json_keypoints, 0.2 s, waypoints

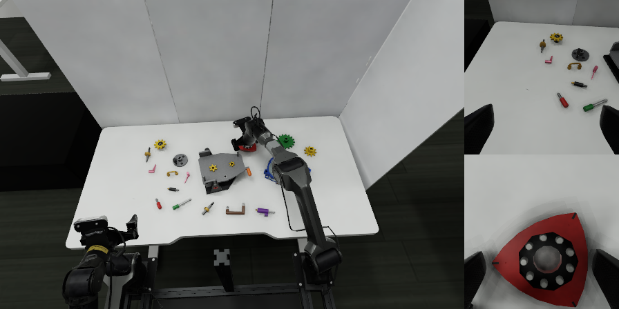R 537 -102 23, 31 12 -94, 37 -93 0, 99. L 109 317 235, 83 7 -55, 10 -100 2, 99. Camera -154 -43 970, 56 1 -83, -2 -100 -2
{"right": {"points": [499.5, -116.5, 135.9, 515.3, -46.1, 23.0, 559.1, -157.0, 23.0]}, "left": {"points": [9.4, 308.9, 301.3, 114.9, 258.0, 236.2, 103.4, 376.8, 234.2]}}

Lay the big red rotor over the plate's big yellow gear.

{"right": {"points": [500.7, -117.0, 132.0, 517.1, -48.4, 19.1, 559.0, -155.9, 18.9]}, "left": {"points": [9.4, 308.9, 301.4, 114.9, 258.0, 236.3, 103.5, 376.8, 234.3]}}
